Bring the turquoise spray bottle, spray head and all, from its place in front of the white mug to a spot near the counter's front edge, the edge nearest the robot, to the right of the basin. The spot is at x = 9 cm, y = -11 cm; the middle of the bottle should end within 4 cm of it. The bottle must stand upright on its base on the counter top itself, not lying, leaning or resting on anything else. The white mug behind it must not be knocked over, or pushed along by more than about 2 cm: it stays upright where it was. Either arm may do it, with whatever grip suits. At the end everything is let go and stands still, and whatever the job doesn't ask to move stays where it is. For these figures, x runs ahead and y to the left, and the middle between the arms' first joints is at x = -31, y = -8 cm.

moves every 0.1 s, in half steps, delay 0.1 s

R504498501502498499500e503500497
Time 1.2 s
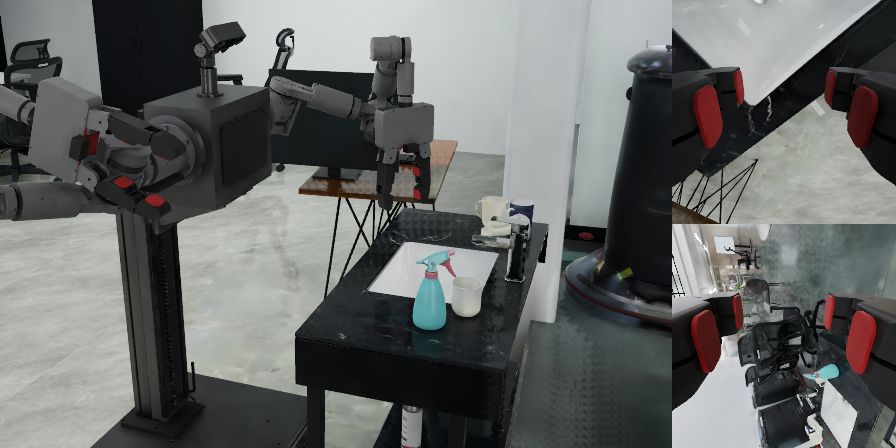C521 R421611589588534468469594515106e324623579 L550687792501600499411500454106e533625838

R513498502508494499500e509504488 L496502499
R531492508518488498500e518508479 L494502500
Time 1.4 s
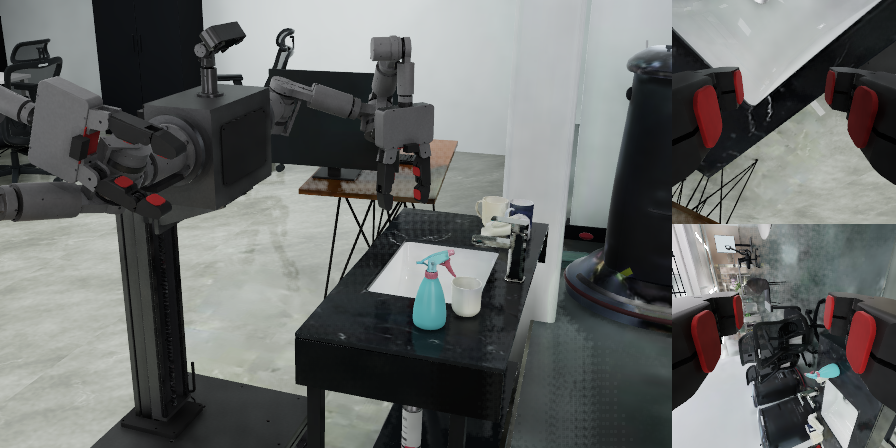C521 R422610589589534470469594515106e325623578 L550687792501600499411500454106e533625838

R546486511528484496500e529510468
R560480508537480497500e541514460
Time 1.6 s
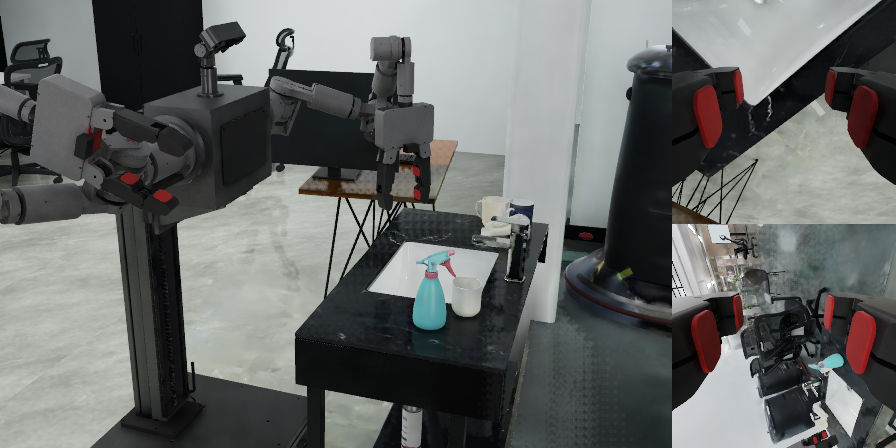C521 R426608591591534478470593521106e327624575 L550687792501600499411500454106e533625838

R576476505544476497500e551522454
R590476497548476498500e563530450
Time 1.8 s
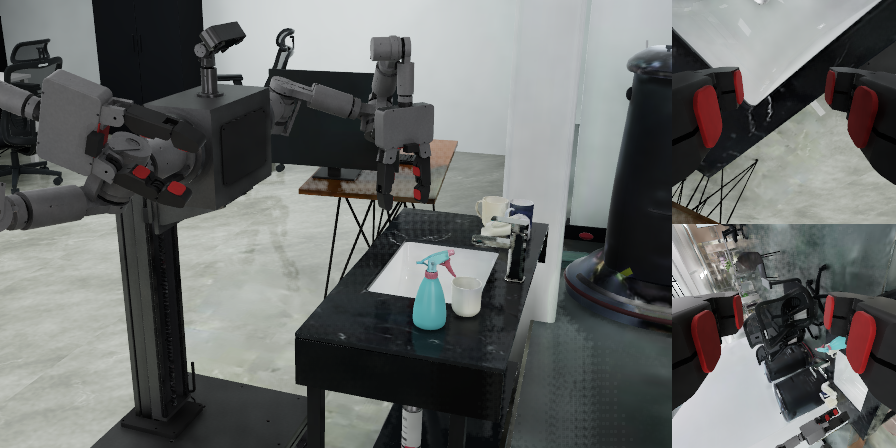C521 R433605592593535491469590532106e332626570 L550687792501600499411500454106e533625838

R606484487552476498500e575536448
R626500478558478502500e586546450
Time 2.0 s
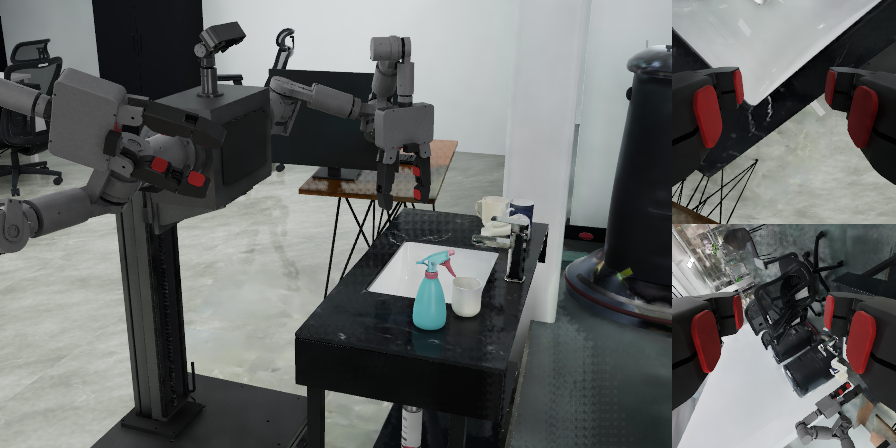C521 R444602591594534506467583545106e339629565 L550687792501600499411500454106e533625838

R646522475560480506500e594554460
R661546476557482509500e606558464
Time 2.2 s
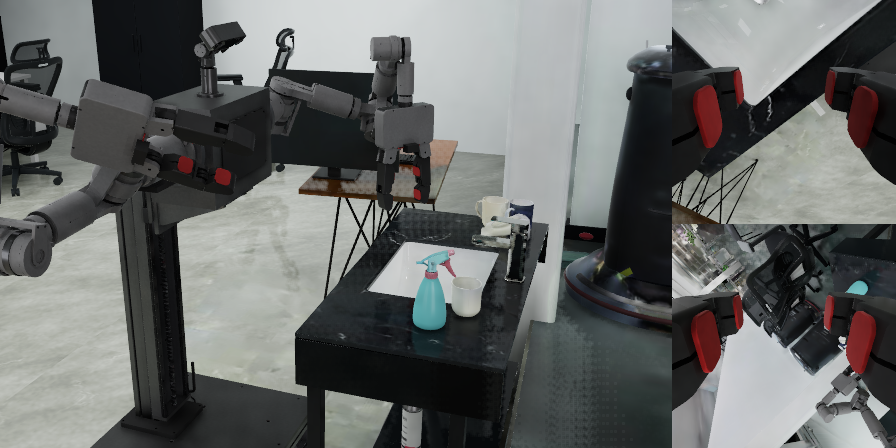C521 R458603588592532521462571560106e348634560 L550687792501600499411500454106e533625838

R677580485554484515500e610562475
R689618505550486520500e614568487
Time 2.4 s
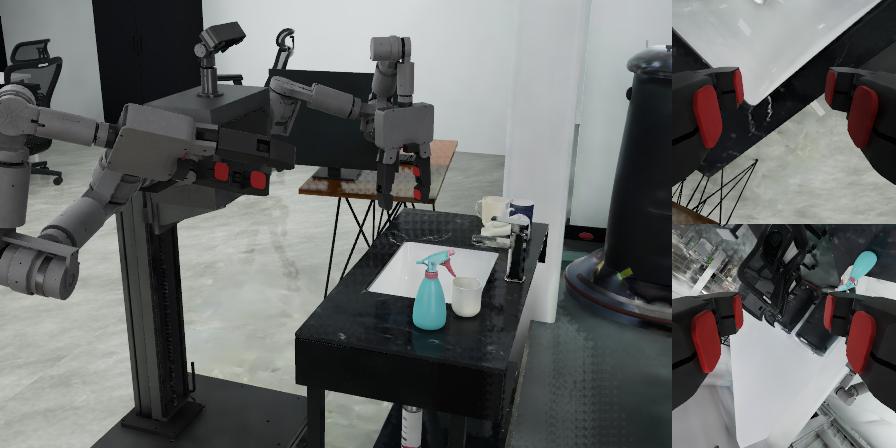C521 R476607586590529533456556570106e360640556 L550687792501600499411500454106e533625838

R689648534544486522500e617570500
R681674565537486525500e614570514
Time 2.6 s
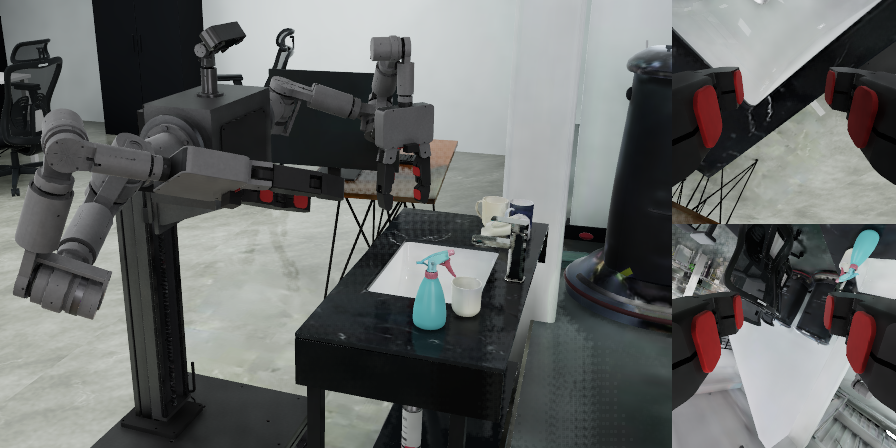C521 R497620586586529543449539577106e372647556 L550687792501600499411500454106e533625838

R665694598527486528500e610568528
R641698628520486527500e603566539
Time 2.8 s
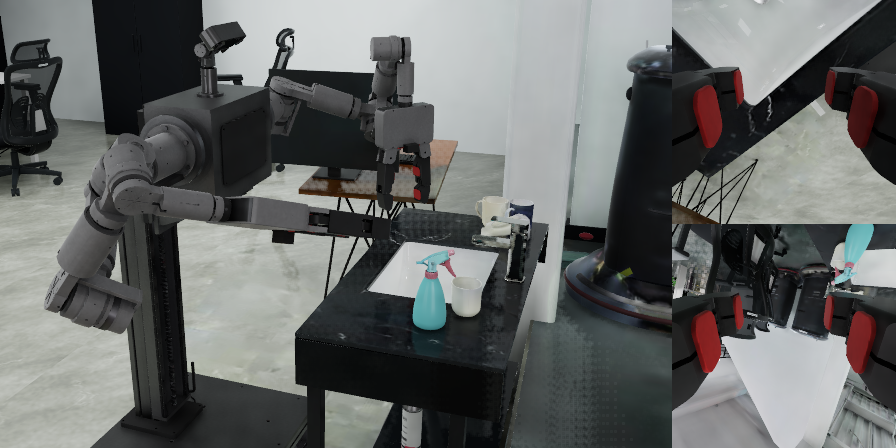C521 R516639593581531550442524578106e384655558 L550687792501600499411500454106e533625838

R616694652514484522500e595564551
R589682666509482520500e586556556
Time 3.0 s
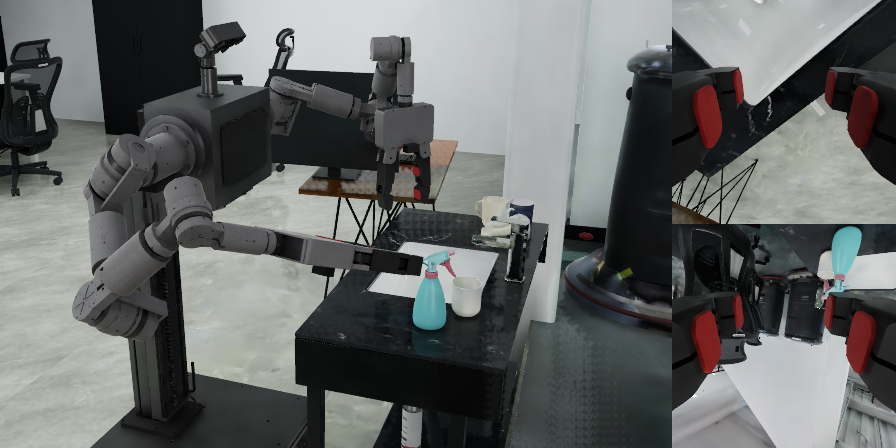C521 R531661607575535557436513576106e395662562 L550687792501600499411500454106e533625838

R561662671504482518500e577548560
R540638671501482515500e566542559
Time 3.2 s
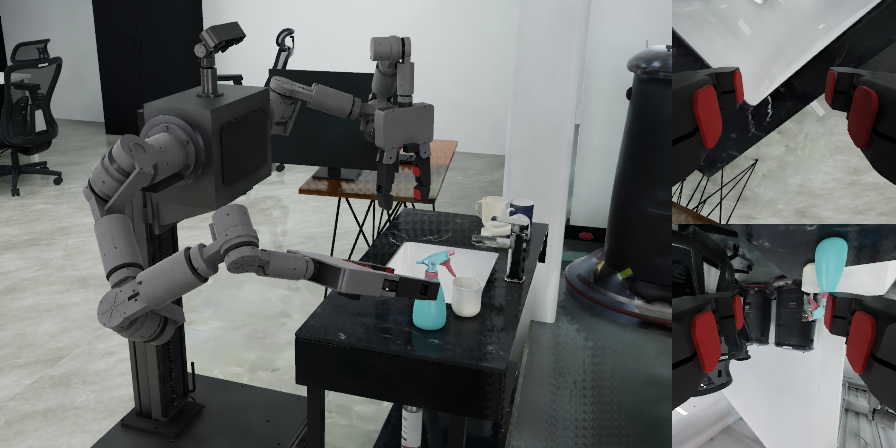C521 R540680625568538563431506572106e403667568 L550687792501600499411500454106e533625838

R522616651498484511500e553532553
R510586628498486507500e540526547
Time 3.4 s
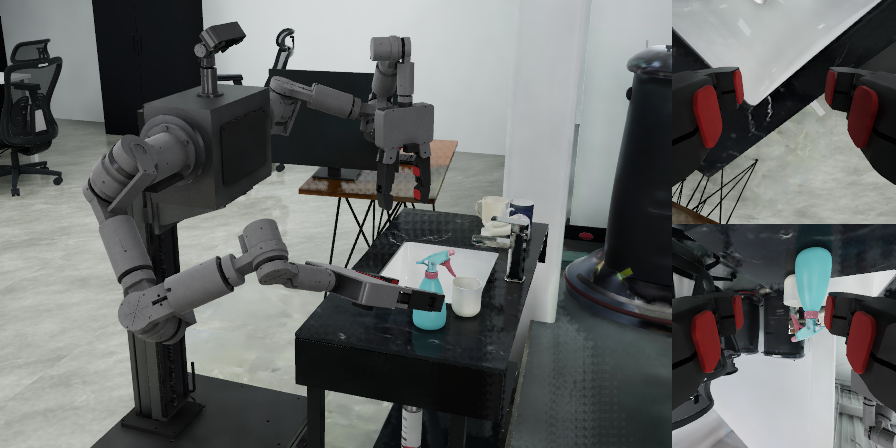C521 R543691639563540566427502569106e409671573 L550687792501600499411500454106e533625838

R501560593498490505500e525518534
R498534558499494503500e514510521
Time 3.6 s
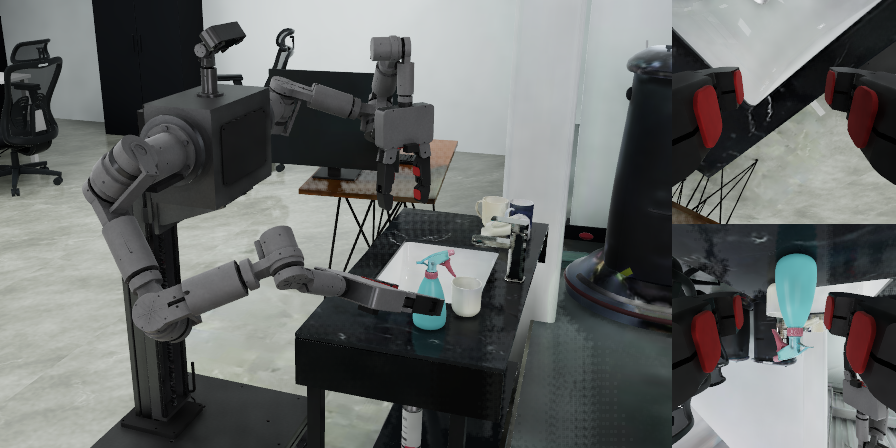C521 R545702655558543569423501564106e414674579 L550687792501600499411500454106e533625838

R496512525e505504507
R496504506
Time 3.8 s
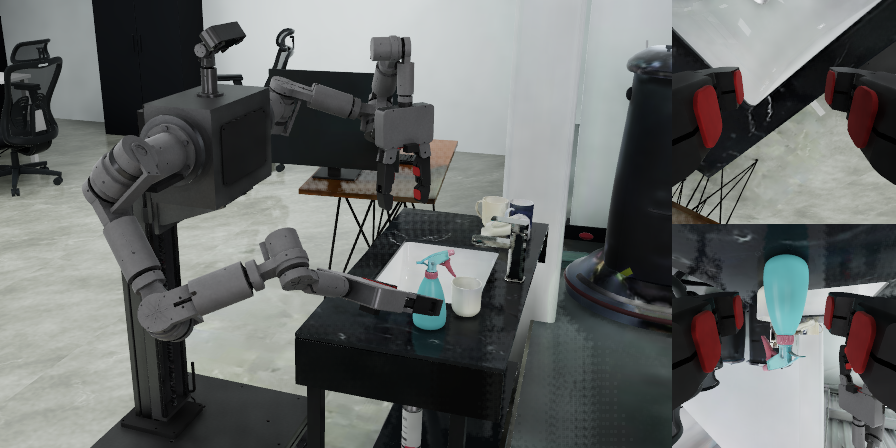C521 R545705660557543570422501563106e415675581 L550687792501600499411500454106e533625838

R494502502
R495502504
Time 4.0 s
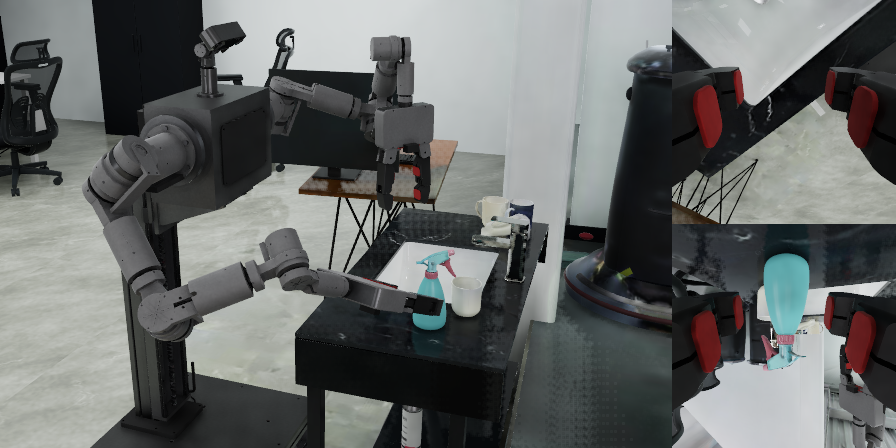C521 R545705660557543570422501563106e415675581 L550687792501600499411500454106e533625838

R495502504
R495500504
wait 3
R507506508
R512512517
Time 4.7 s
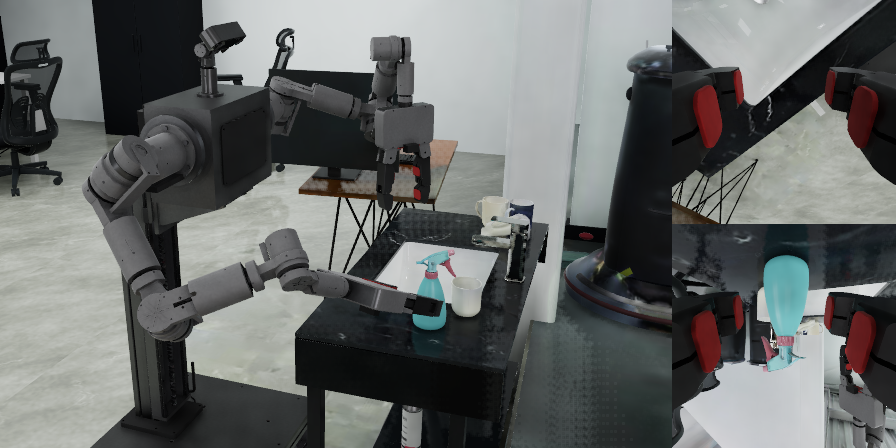C521 R545706660557543570422500563106e415675581 L550687792501600499411500454106e533625838

R514516521
R514514521
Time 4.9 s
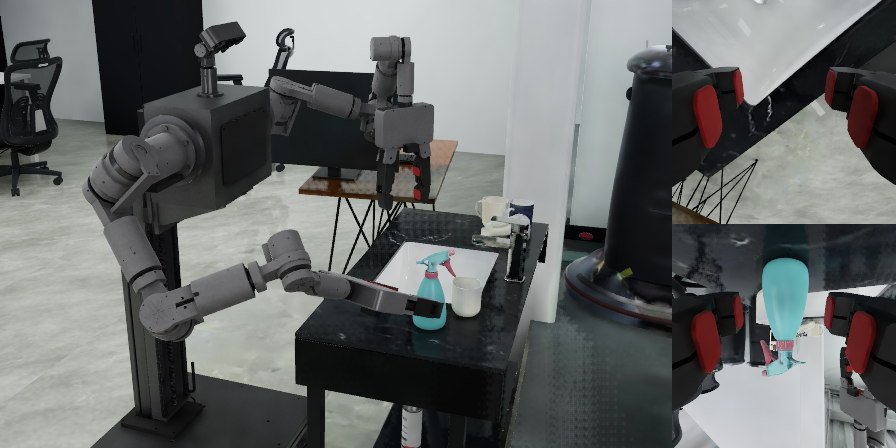C521 R546707662557543570422500563106e416676582 L550687792501600499411500454106e533625838

R515512518
R511510513
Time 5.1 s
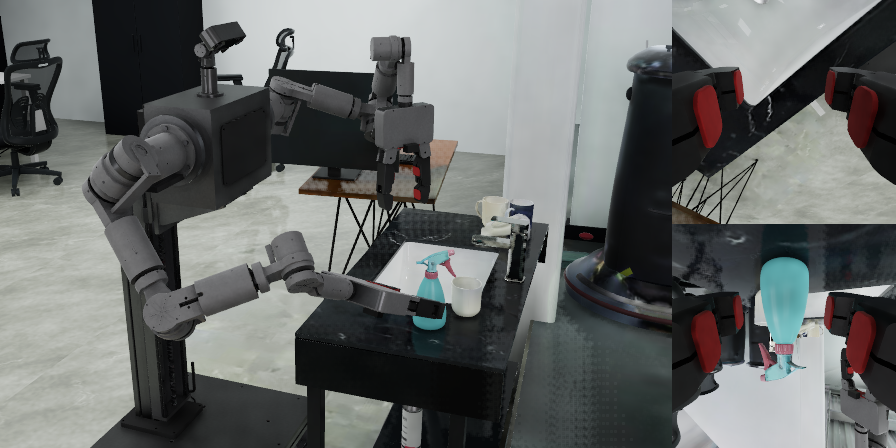C521 R548709664557543570422500563106e417676583 L550687792501600499411500454106e533625838

R510510516
R513512519
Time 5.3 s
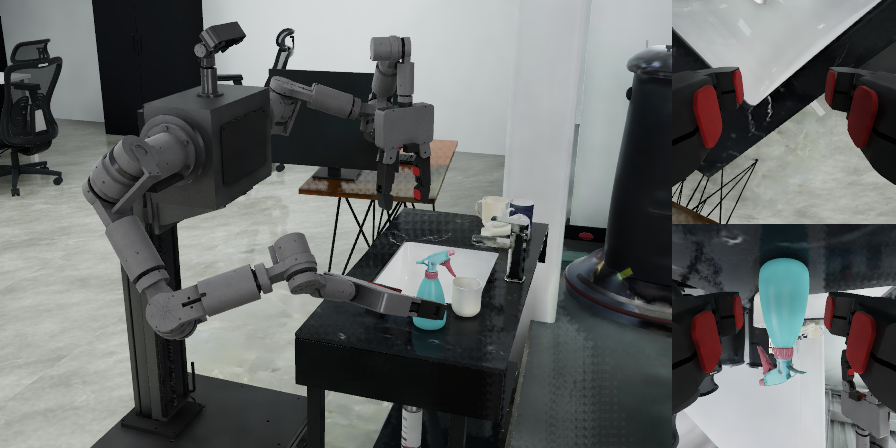C521 R549710666557543570422500563106e418677585 L550687792501600499411500454106e533625838

R513512519
R512510517
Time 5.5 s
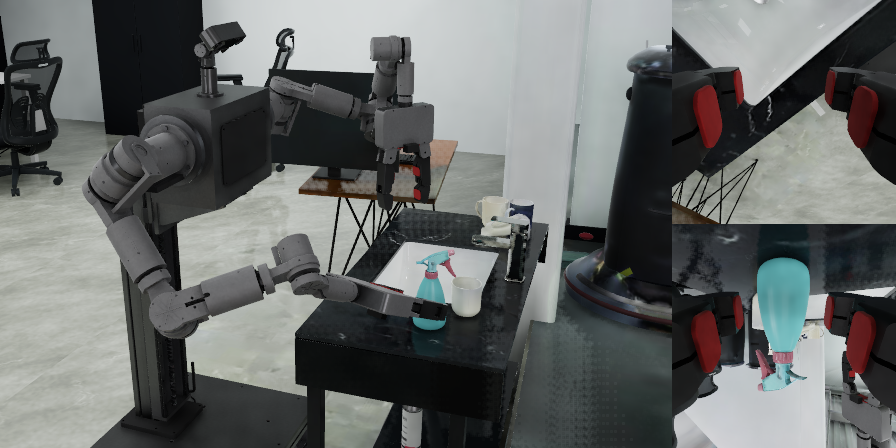C521 R550711667557543570422500563106e419677586 L550687792501600499411500454106e533625838

R512510517
R512510515
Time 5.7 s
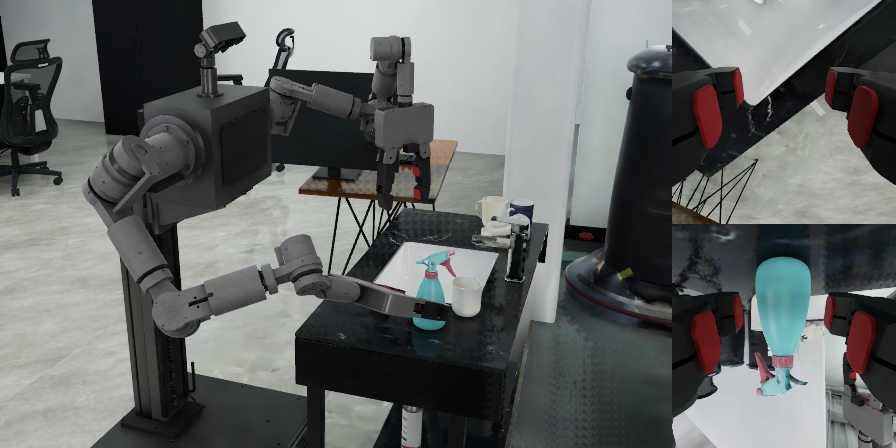C521 R551713669557543570422500563106e421677587 L550687792501600499411500454106e533625838

R508508510
R505506509
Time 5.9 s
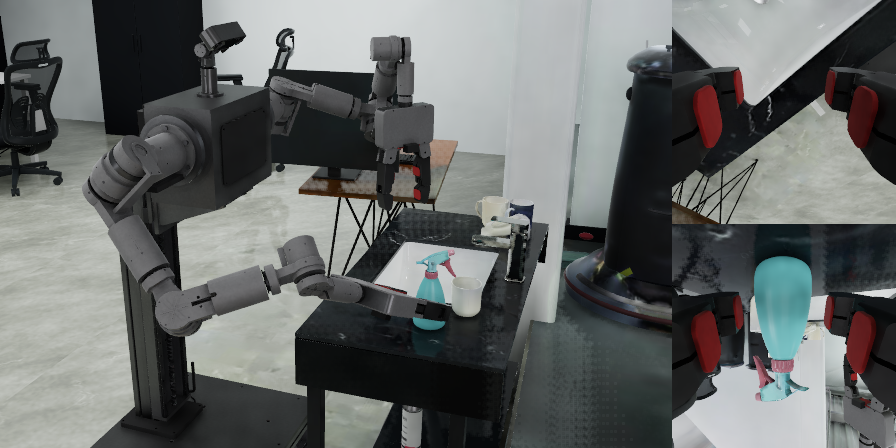C521 R552714671557543570422500563106e422677588 L550687792501600499411500454106e533625838

R508506510
R508506510
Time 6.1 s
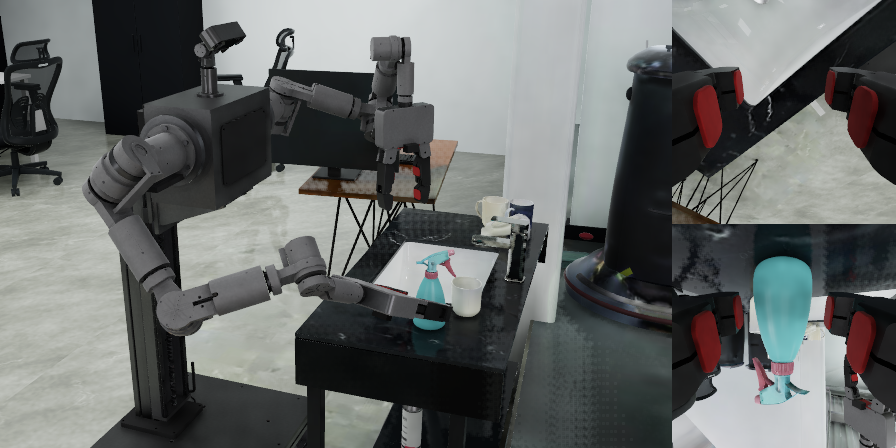C521 R553714672557543570422500563106e422677589 L550687792501600499411500454106e533625838

R505506509
R505504507
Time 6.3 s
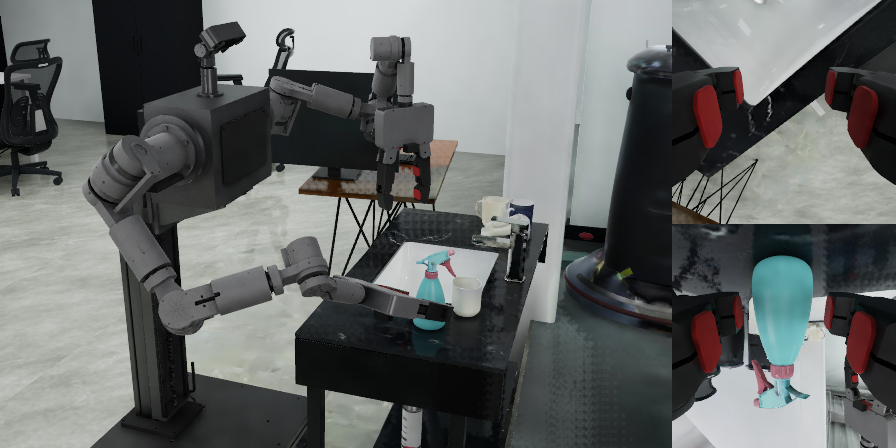C521 R554715673557543570422500563106e423678590 L550687792501600499411500454106e533625838

R505504507
R505504507
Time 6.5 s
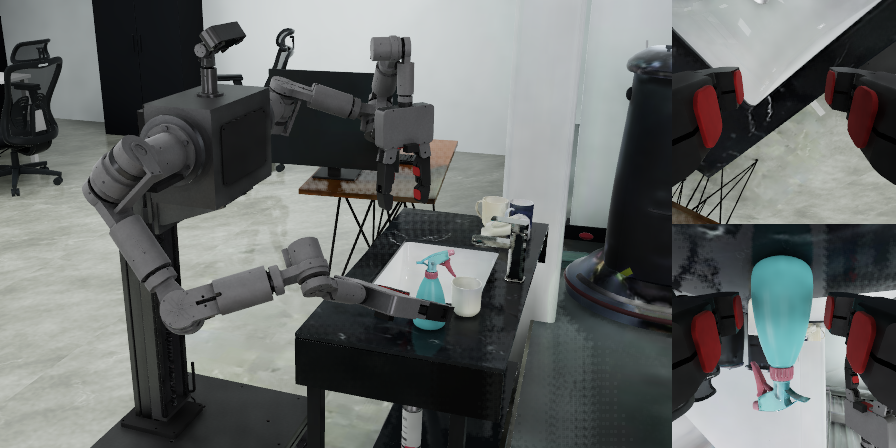C521 R554715673557543570422500563106e423678590 L550687792501600499411500454106e533625838

R505504507
R504504505
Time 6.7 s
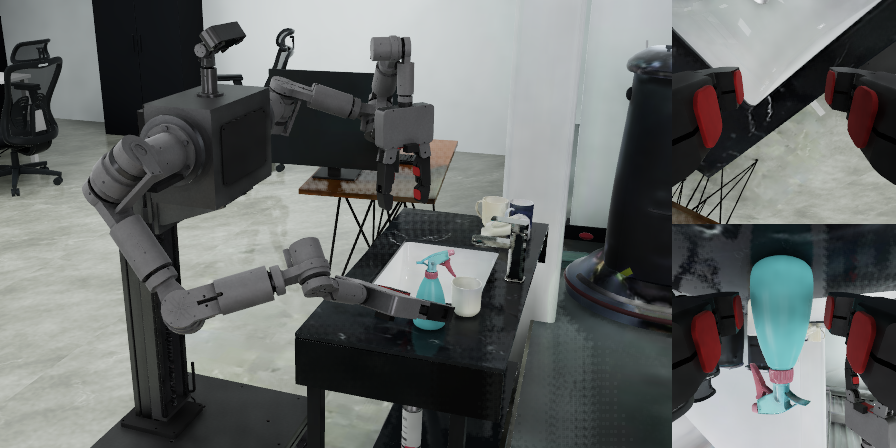C521 R555716674557543570422500563106e424678591 L550687792501600499411500454106e533625838

R503502503
R504502505
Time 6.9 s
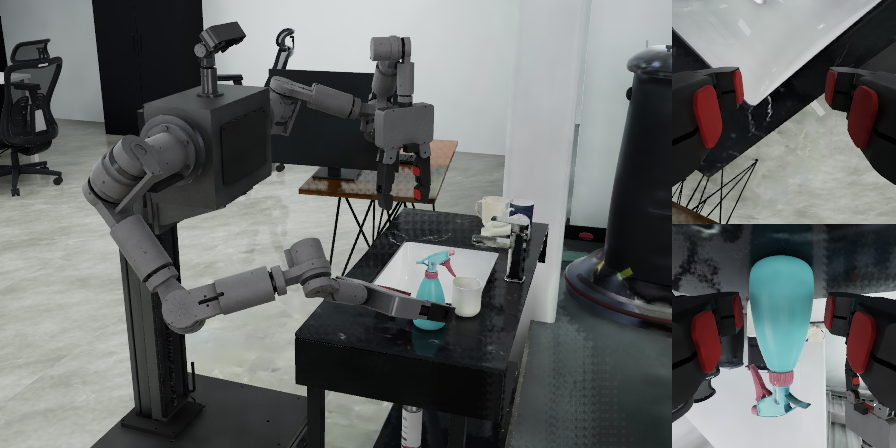C521 R555716674557543570422500563106e424678591 L550687792501600499411500454106e533625838

R503502503
R501502504
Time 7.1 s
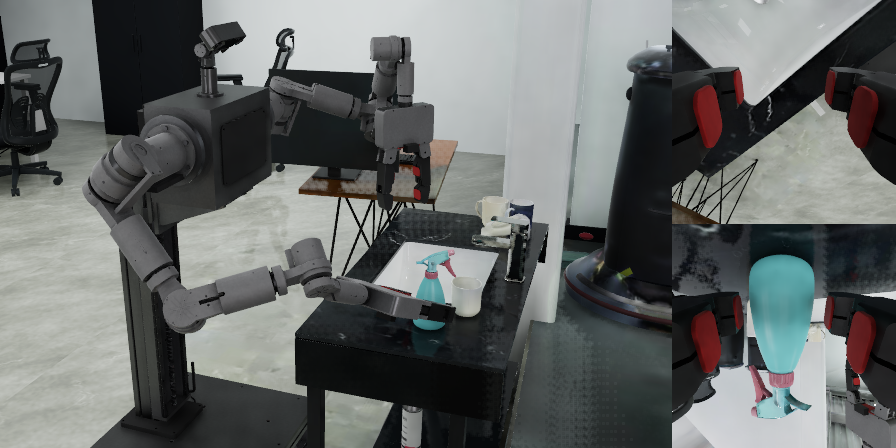C521 R555717675557543570422500563106e424678592 L550687792501600499411500454106e533625838

R503502503
R503502503
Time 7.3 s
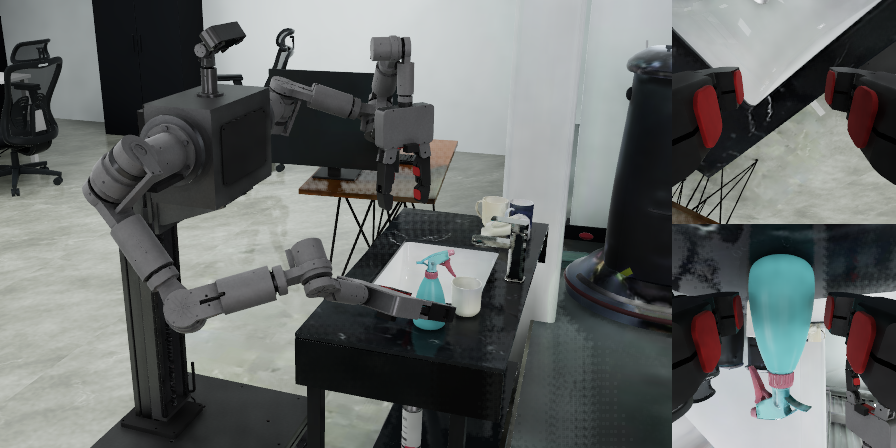C521 R556717675557543570422500563106e424678592 L550687792501600499411500454106e533625838

R503502503
R503502503
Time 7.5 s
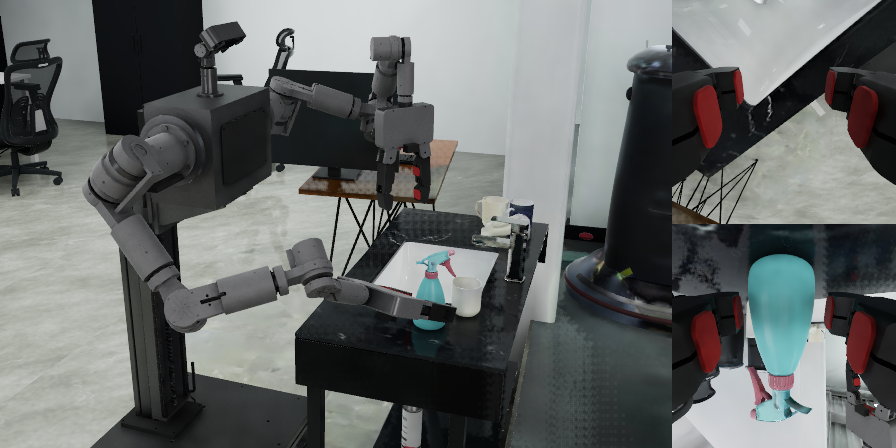C521 R556717676557543570422500563106e425678592 L550687792501600499411500454106e533625838

R501502504
R501502504
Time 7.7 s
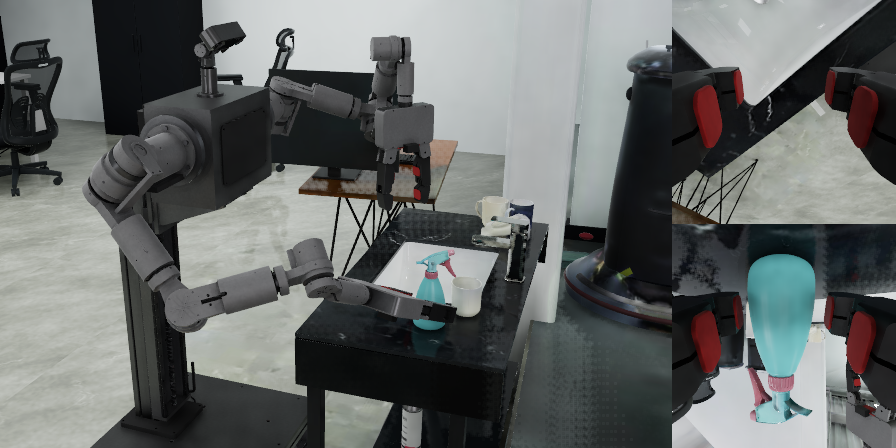C521 R556717676557543570422500563106e425678592 L550687792501600499411500454106e533625838

R503502503
R503502503
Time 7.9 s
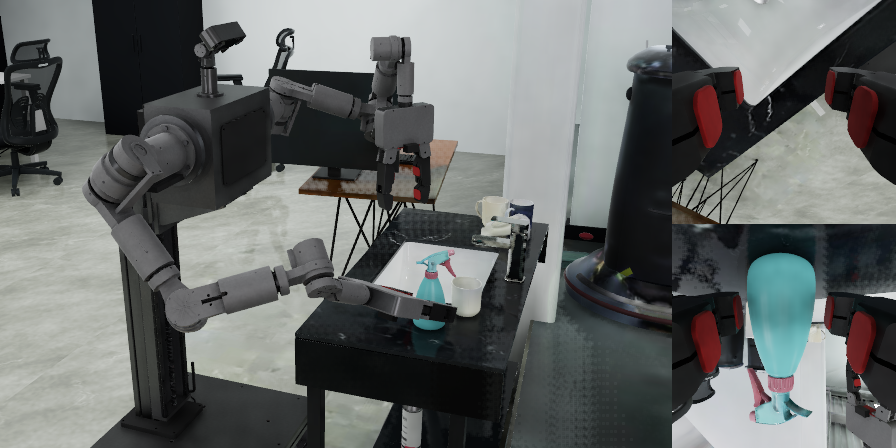C521 R556717676557543570422500563106e425678593 L550687792501600499411500454106e533625838

hold
hold
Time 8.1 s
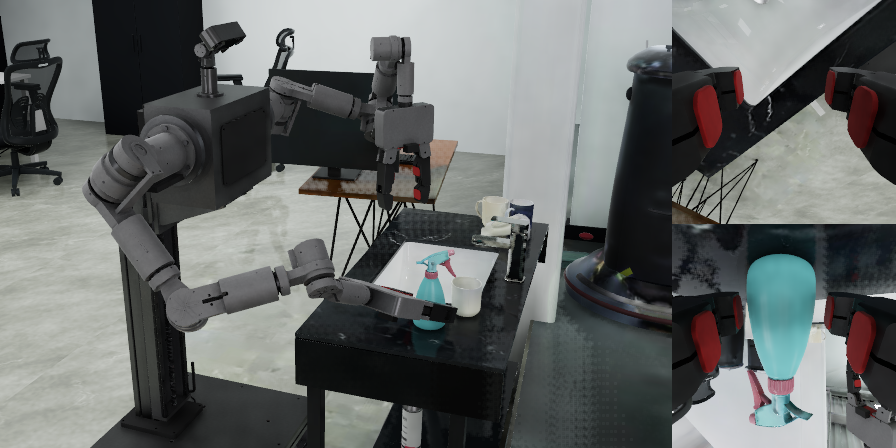C521 R557718677557543570422500563106e425678593 L550687792501600499411500454106e533625838

hold
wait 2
R500500500500500500460
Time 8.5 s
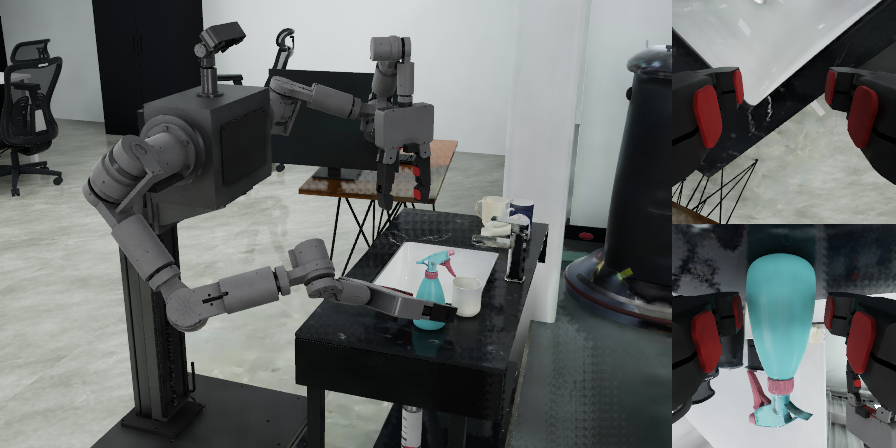C521 R557718677557543570422500563106e425678593 L550687792501600499411500454106e533625838

R500500500500500500460
R500500500500500500460
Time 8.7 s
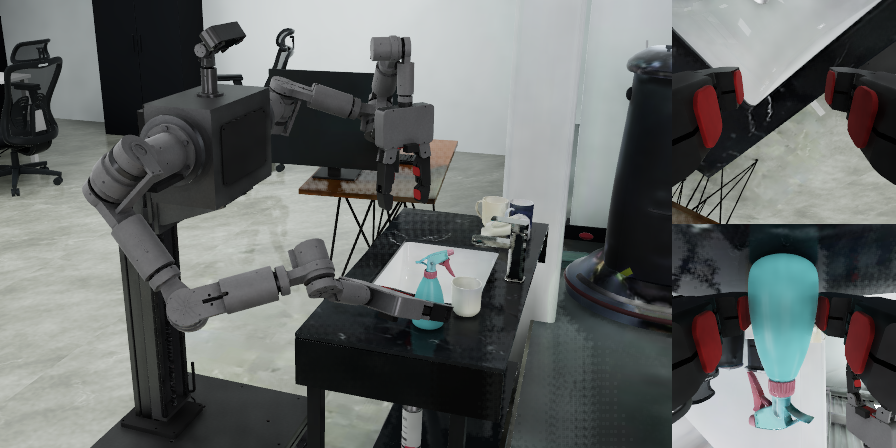C521 R557718677557543570422500563069e425678593 L550687792501600499411500454106e533625838

R500500500500500500460
R500500500500500500460
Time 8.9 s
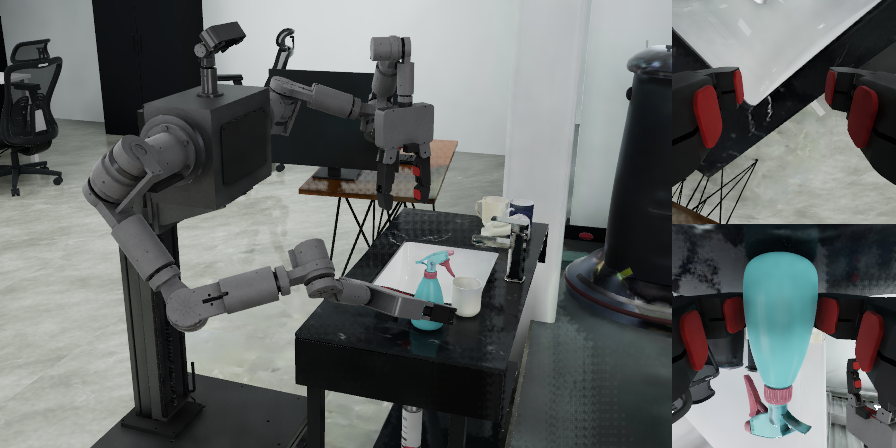C521 R557718676557544570422500563056e425678593 L550687792501600499411500454106e533625838

R500500500500500500460
R500500500500500500460
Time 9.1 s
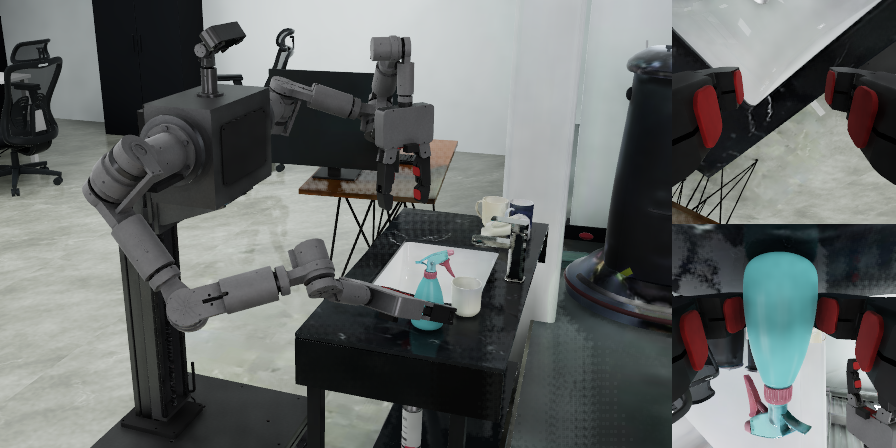C521 R557718676557544570422500563056e425678593 L550687792501600499411500454106e533625838

R500488500
R500476500
R500474500
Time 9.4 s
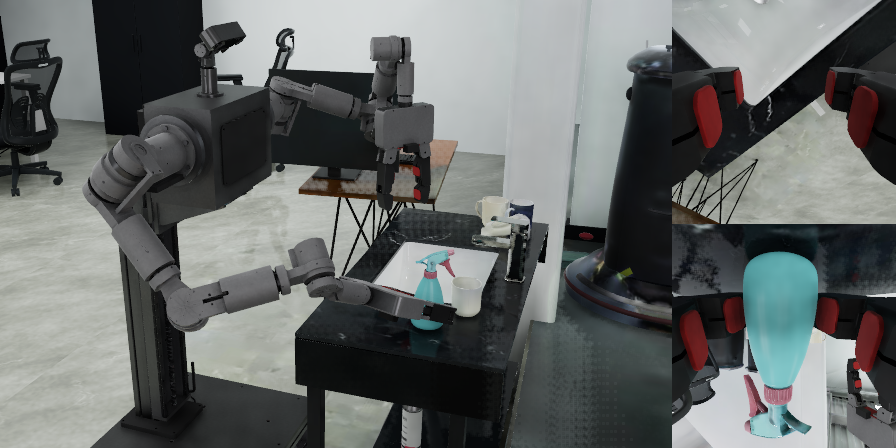C521 R557717677557544570422500563056e426677593 L550687792501600499411500454106e533625838

R500472500
R500472500
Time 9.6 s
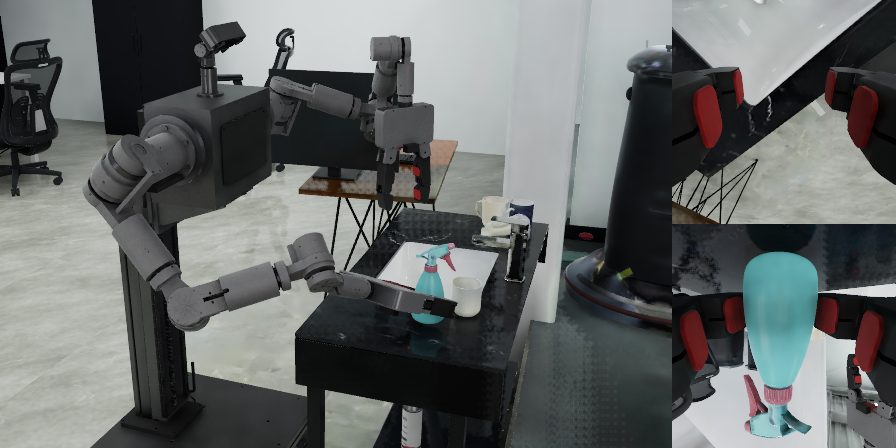C521 R557713677557543570422500563056e426677592 L550687792501600499411500454106e533625838

R500480500
R500492500
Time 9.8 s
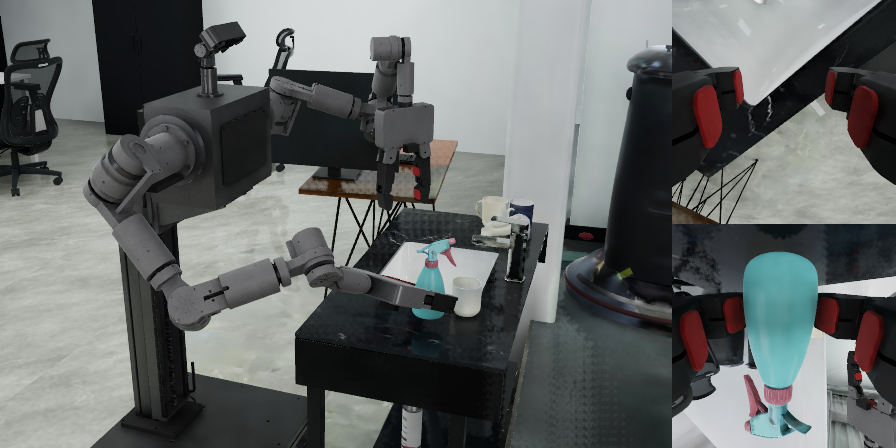C521 R557710677557543570423500563056e427676591 L550687792501600499411500454106e533625838

hold
hold
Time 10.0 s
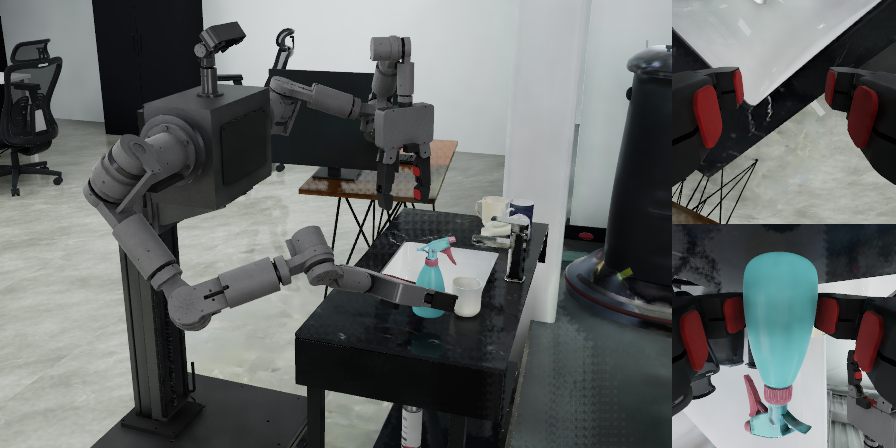C521 R557710677557543570423500563056e427676591 L550687792501600499411500454106e533625838

hold
R490502501e495502498
R460510506500496500490e471514491
R425518510500494500490e444526486
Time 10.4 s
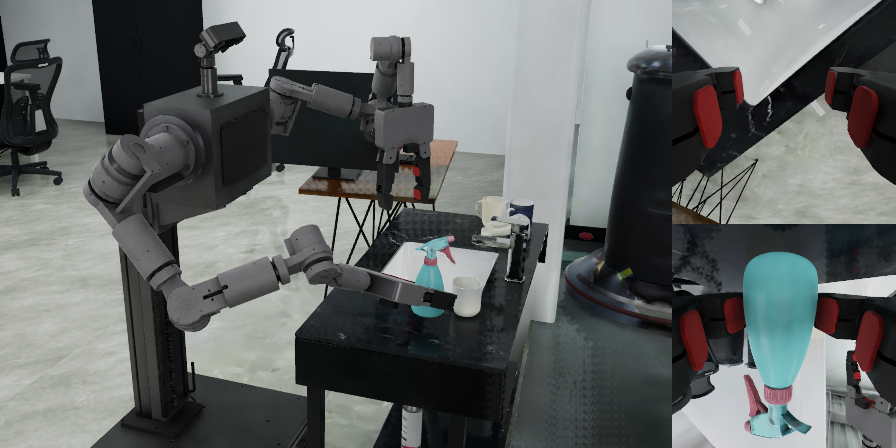C521 R556710677557543570422501563056e425676591 L550687792501600499411500454106e533625838

R395524516500494500490e419532482
R373524520500492500490e404532481
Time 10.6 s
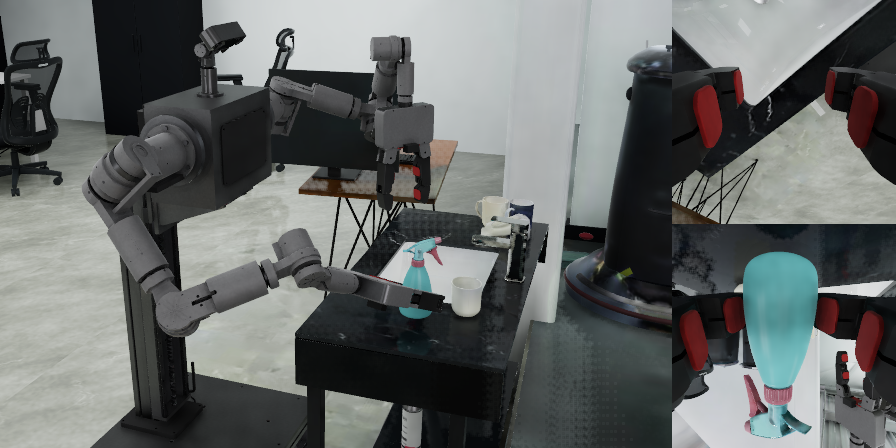C521 R546712679555543572421501561056e418679589 L550687792501600499411500454106e533625838

R368518524500490500490e400524483
R375514526499492503490e410514486
